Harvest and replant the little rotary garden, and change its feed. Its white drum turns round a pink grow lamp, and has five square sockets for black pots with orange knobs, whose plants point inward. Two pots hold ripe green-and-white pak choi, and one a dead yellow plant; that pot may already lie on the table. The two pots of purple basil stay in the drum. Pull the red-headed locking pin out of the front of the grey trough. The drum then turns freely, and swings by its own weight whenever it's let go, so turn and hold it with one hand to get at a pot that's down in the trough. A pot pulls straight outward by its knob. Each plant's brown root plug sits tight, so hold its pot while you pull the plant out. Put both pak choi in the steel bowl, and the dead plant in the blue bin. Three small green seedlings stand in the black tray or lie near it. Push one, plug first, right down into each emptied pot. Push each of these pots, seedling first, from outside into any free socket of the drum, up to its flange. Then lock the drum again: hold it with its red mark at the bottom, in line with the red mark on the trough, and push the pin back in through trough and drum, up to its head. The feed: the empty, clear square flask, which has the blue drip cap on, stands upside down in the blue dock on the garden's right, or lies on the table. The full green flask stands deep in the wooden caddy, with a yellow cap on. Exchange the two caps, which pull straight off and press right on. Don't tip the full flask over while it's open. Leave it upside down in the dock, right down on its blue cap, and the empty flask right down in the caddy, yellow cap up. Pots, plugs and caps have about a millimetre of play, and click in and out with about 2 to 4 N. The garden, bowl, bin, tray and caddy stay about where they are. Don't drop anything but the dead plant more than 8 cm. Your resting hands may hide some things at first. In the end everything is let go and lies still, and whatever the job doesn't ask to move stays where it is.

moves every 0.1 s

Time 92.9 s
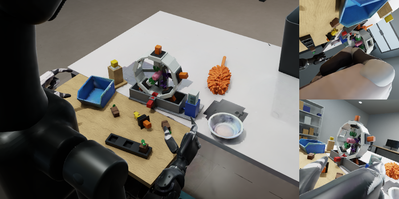C541 R521680426469479593594476526080e478700328 L425666466596524511501452588082e350692393

R499498504499498497465 L507502501502503502460
R498497508498496494465 L514504501504505503460
R494492517495492486487 L531510503510511508485
R492489524492489479500 L545514503514516512500e518506538
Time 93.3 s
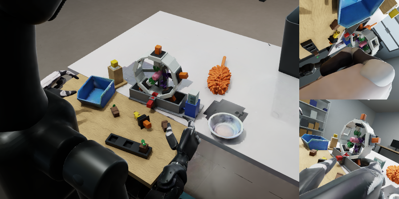C541 R519678430461488591588467534047e484700330 L433669466595532504515444582043e352693399

R490483530491486471500 L559518504518520517500e526505553
R490481534490485466500 L566518506521521520500
R491478535491486463500 L568516505524520523500
R492477534493488462500 L565514505527519524500
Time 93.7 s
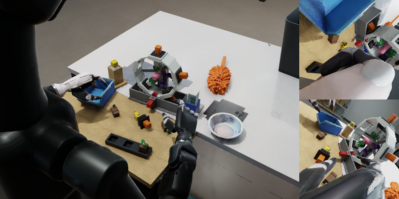C541 R514674440447518583562442553047e501696336 L454678468582557495549435559043e360693419

R492476532495490462500 L559511502529518523500
R491476531496490462500 L554511502530517523500
R489475529497491461500 L547509499531517522500
R490475528499492460500 L543507499532517521500
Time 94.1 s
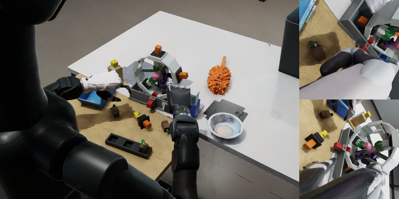C541 R510668453459555573513424564047e519685349 L476686469554583511582444512043e375685442

R489474527500492460500 L538506499532518520500
R489474527501493460500 L535506498532518519500
R488471527502494461500 L531505498532518518500
R487470527503494461500 L528504497531519517500e530460537
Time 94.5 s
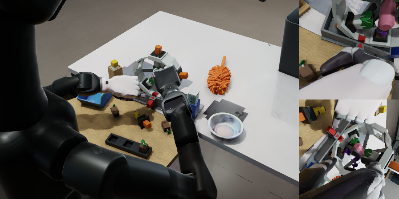C541 R506661463489570571467430563047e528673362 L488691468536585539592474471043e387676455

R487466529503495460500 L522502497526516514500e525459534
R488465531503497460500e517449542 L517500501523514512500
R489460535503501462500e511444546 L512498502515510508500
R493458537503505463500 L508499499509506505500
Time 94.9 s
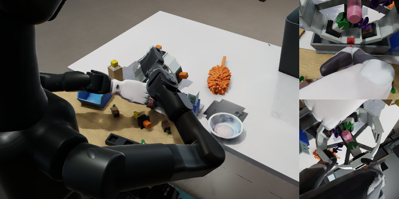C541 R503651474527565571435457563047e533656377 L493691468532578555588498453043e395664463

R494459533503506471500 L504499499504503502500e505480512
R490466527502505477500 L502501499e502479513
R493476518502504484500e495465524 L500499503
R494485511501502490500e499470515 L500498503
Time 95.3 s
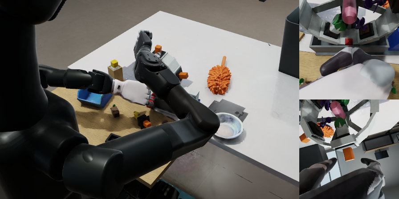C541 R501641483548553570430475567047e530643389 L494691468531577556587500451043e396659467

R498490506501501494500
R501493503 Le501493504
R502497501 Le501493504
R502499500
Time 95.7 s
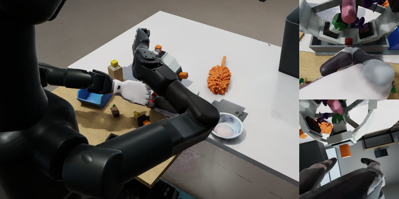C541 R500640484550551570430477567047e530640391 L494692467532577556587500450043e396658467

R502499500
hold
hold
hold
hold
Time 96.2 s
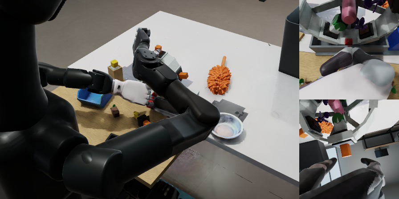C541 R501639484550551570430477567047e531639390 L494691467532577556587500450043e396658467

R503506503 L500504503
R506511506 L500508507
R507514508 L500513512
R507517509 L500516515e500495503
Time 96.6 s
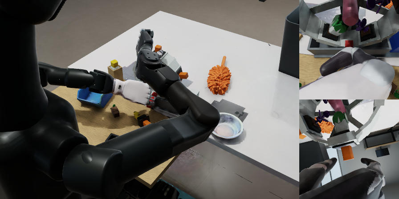C541 R504642486551550570430477568047e530640390 L495694470533577555587499450043e396657468

R506515509 L501516513e503494503
R503513508e498500502 L502514511
R500507504e499498502 L504508508
R499502501 L504508506
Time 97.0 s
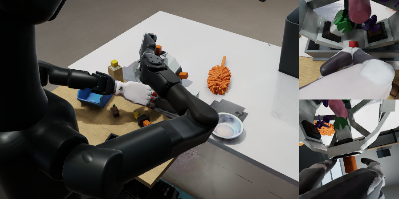C541 R506647489552551569431478569047e530641390 L495699475532577555587500451043e397656468

R498498501 L502505503
R497499501 L501503500
R497500500
R497500500
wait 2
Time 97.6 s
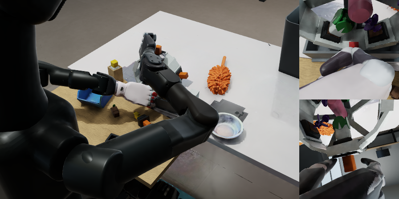C541 R506647489552551569431477568047e530641390 L495700476531577556587500451043e397657468

hold
hold
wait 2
R500500500500500500460 L500500500500500500460
R500499500500500500460 L500500500500500500460
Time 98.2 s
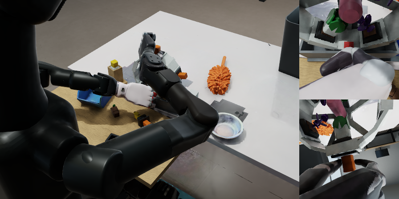C541 R505646489551551570430477568021e530641390 L497700474533577555586499450018e398657467

R501500500499501500484 L498500502501499500486
R500500500499501500484 L498500503501499500486
R501501500500500500484 L498500503500499500486
L498500503
